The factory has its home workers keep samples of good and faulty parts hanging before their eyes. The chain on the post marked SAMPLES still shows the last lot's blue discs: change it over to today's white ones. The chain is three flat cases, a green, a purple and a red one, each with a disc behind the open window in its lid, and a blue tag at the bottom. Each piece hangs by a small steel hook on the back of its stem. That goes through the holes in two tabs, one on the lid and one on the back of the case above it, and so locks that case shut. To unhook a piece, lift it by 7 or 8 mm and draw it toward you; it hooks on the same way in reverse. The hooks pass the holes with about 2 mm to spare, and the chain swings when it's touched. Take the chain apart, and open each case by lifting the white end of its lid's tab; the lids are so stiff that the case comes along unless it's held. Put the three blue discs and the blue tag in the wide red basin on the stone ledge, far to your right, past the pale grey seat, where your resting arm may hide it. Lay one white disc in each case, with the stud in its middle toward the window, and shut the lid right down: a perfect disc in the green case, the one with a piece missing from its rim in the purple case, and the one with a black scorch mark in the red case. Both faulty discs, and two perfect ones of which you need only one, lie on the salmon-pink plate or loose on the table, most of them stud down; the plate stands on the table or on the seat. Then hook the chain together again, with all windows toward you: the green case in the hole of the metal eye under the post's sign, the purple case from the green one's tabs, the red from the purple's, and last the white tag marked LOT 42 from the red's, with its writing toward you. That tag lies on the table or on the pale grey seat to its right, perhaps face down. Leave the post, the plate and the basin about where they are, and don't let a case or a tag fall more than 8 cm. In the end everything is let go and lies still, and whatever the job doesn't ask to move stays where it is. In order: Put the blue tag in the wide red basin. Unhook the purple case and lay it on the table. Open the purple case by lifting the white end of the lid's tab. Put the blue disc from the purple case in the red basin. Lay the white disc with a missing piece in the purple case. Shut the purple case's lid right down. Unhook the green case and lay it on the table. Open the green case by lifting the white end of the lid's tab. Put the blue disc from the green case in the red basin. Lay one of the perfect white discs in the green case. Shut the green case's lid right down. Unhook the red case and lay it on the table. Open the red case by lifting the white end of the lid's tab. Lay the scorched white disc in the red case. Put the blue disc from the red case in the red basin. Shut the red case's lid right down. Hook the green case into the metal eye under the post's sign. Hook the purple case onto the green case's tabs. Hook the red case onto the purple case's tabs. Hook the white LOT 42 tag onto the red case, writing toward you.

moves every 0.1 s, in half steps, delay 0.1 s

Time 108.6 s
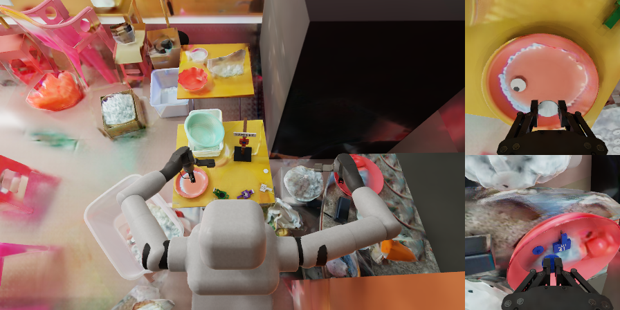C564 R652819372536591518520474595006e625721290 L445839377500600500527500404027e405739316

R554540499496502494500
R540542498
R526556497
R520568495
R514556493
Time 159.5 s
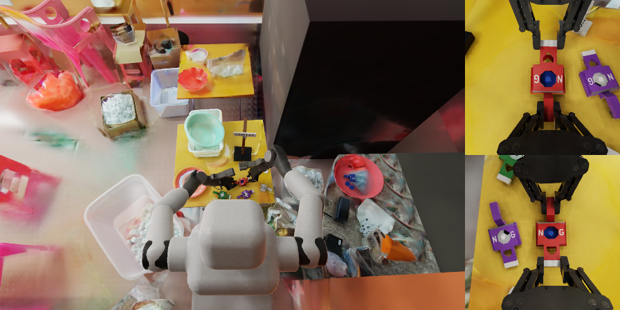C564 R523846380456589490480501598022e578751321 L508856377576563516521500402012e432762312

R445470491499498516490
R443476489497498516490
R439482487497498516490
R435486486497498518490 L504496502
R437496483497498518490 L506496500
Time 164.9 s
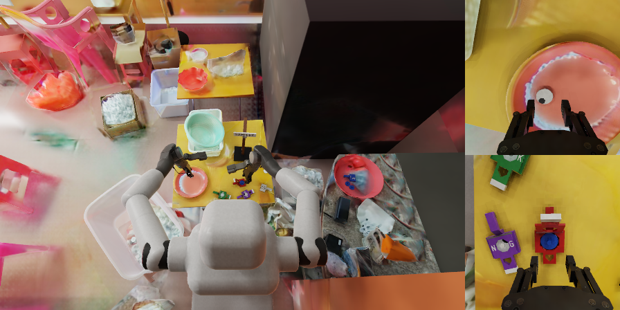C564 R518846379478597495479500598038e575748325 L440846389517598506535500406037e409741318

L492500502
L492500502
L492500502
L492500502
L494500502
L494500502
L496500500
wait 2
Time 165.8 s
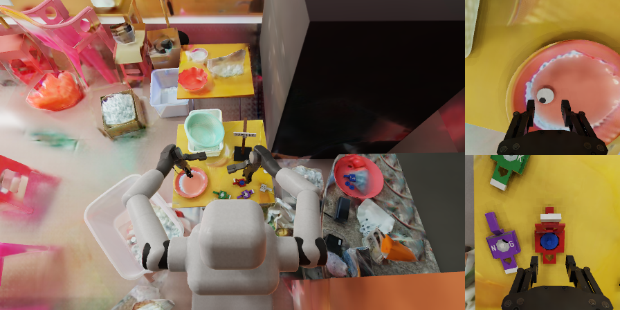C564 R518846379478597495479500598038e574748325 L440847389517598506535500406037e410742318

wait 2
R486518495500500500480 L496524502
R469538490500502500480 L496548504
R473540485500500500488 L498546498
R487530491 L498530496
R498524498 L498522500
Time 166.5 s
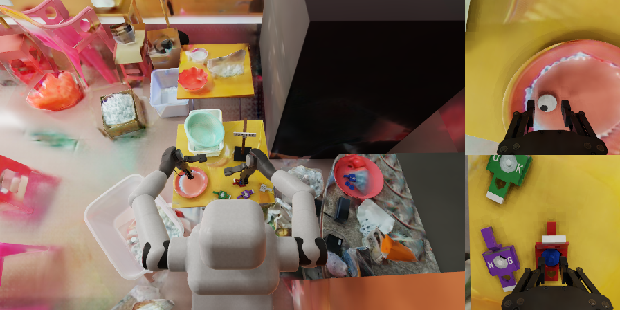C564 R514853377478597496479500598020e569750324 L439854390517598506536500407037e415745319

R498522498 L500522500
R500514498 L500514500
R500506498 L498506498
R500502498500500498487 L498504496498500502485
R500502498500500500487 L498504496498500502485
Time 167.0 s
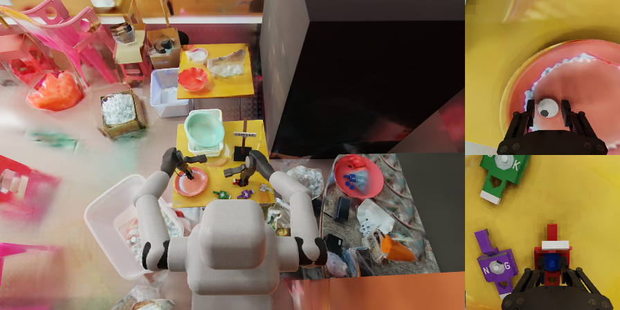C564 R514856377478598496480500598013e567751324 L439856390517598506536500407032e418747319

R498500498500500500493 L500504498500500502490
L498502498500500502495
L500502498500500500495
L498502498498500500495
R498500500498500500506 L498502498498500500505
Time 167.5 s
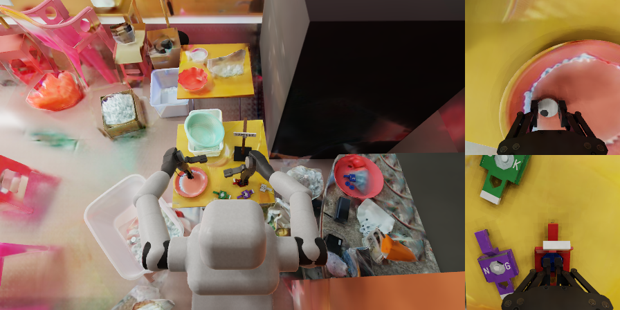C564 R514856377479598496480500598006e567751324 L439857390516598506536500407027e418747319

hold
R498494500 L498496498
R500490500 L498492498
R504466502 L498464498
R508446504 L502436502
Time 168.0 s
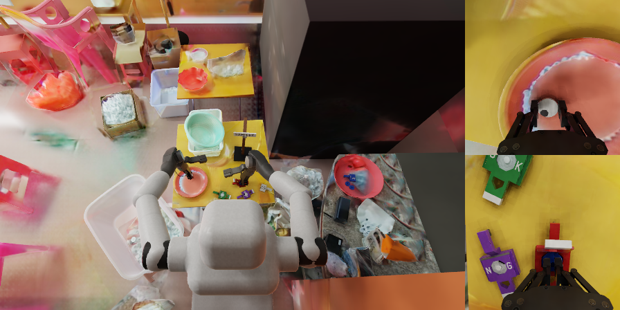C564 R514853376479598494480501598006e568751324 L439854389515599505536499407027e416746319

R502460508 L502452506
R496484504 L504480506
L504496500
hold
hold
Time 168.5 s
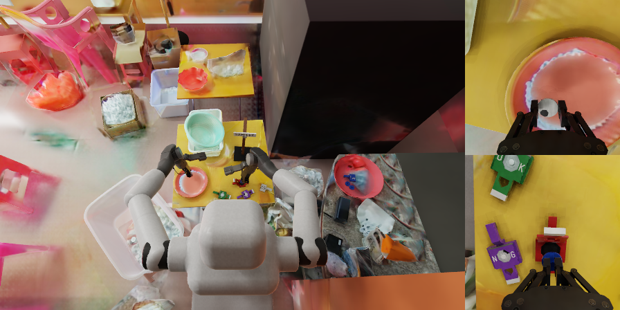C564 R514848377479598495479500598006e573748324 L439848389516599506536500407027e411742318

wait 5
R510478501 L500464500
R518454505 L500430500
R540434508504502500500 L500446506
R554424505504502498500 L504482506
R584430499506506494500
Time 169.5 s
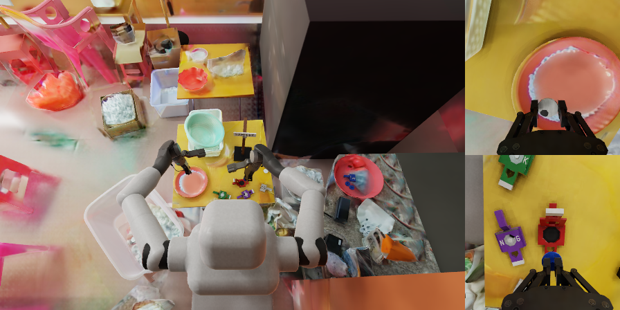C564 R523837377480598496481501598006e584743323 L439839390516599506536500407027e406738318

R600436496510508491500
R614442490507510490500
R612440490507510490500
R614444492509510487500
R618448489509510487500
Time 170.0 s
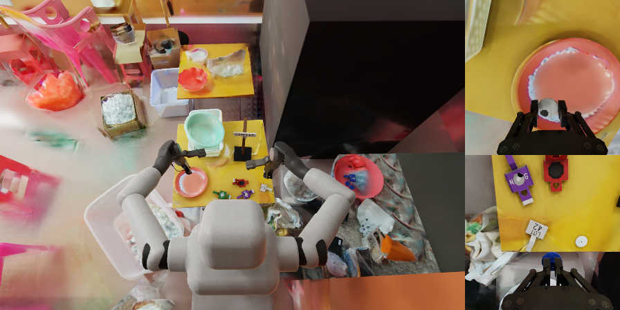C564 R548823376488599503490496599006e604734315 L439839390516599506536500407027e406738318

R620456489507510488500
R622460489507510488500
R624466489507510488500
R625472487507510486500
R627484487507512486500
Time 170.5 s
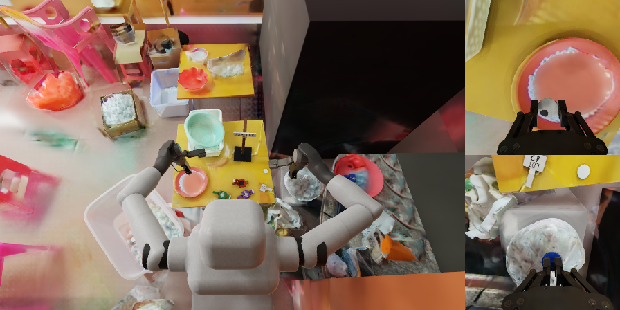C564 R580812373500599511499489599006e619725301 L439839390516599506536500407027e406738318

R627492487505512486500
R629506487505510486500
R631516487505510486500
R633526483503512486500
R629532483503512486500
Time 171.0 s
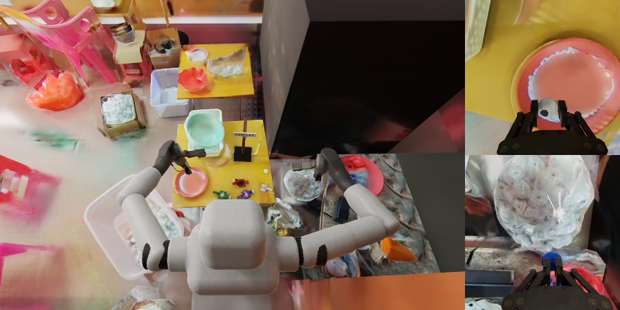C564 R613812371514598516506483598006e626720290 L439839390516599506536500407027e406738318

R631534483501512486500
R633532481501512486500
R633526483501512484500
R633526481501512484500
R627522483501510486500
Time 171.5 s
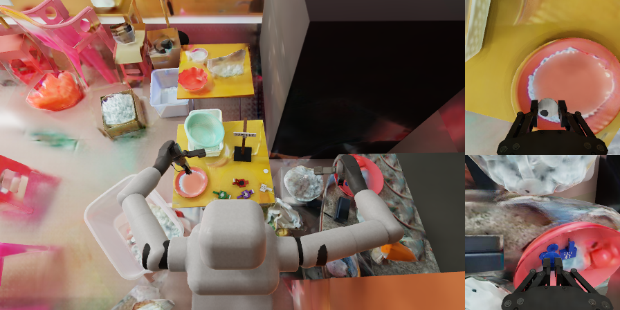C564 R650819367529594517515478596006e627721286 L439839390516599506536500407027e406738318

R623520483501510488500
R601520486501510488500
R581522487499508490500
R550530491498502494500
R538534492500502496500
